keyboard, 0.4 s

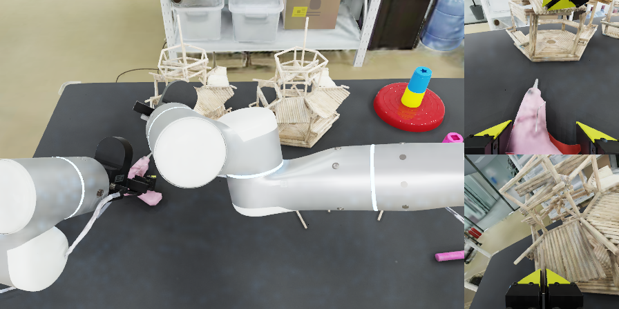R -172 577 644, -30 51 81, 84 55 -4, 3. L -222 666 533, 25 71 66, 93 0 -36, 66. Camera 690, -1 74 67, 100 2 0

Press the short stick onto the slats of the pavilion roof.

R> x3 L> a1 f4 z19
